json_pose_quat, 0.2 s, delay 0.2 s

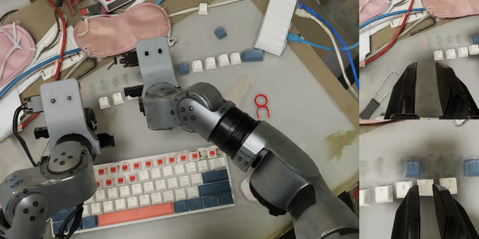R 386 -51 16, 54 -5 -84, -13 -99 -3, 13. L 351 80 91, 70 -9 -70, -14 -99 -1, 20. Camera 118 -5 715, 27 -9 -96, -31 -95 0
{"right": {"position": [0.386, -0.051, 0.016], "rotation": [0.005, 0.957, -0.067, 0.282], "gripper": 0.013}, "left": {"position": [0.351, 0.080, 0.091], "rotation": [0.024, 0.921, -0.065, 0.384], "gripper": 0.020}}

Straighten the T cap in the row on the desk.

{"right": {"position": [0.384, -0.053, 0.016], "rotation": [-0.006, 0.959, -0.023, 0.282], "gripper": 0.000}, "left": {"rotation": [0.024, 0.921, -0.066, 0.384]}}
